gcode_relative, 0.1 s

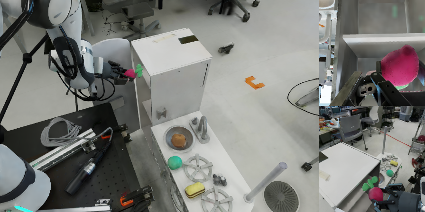R 440 407 302, 83 6 -55, -8 100 -2, 52. Camera 312 -354 1029, 21 58 -78, 94 -34 0

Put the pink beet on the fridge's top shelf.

G91 G1 X0.0 Y0.0 Z0.0 A0.0 B0.0 C0.0 S12.0
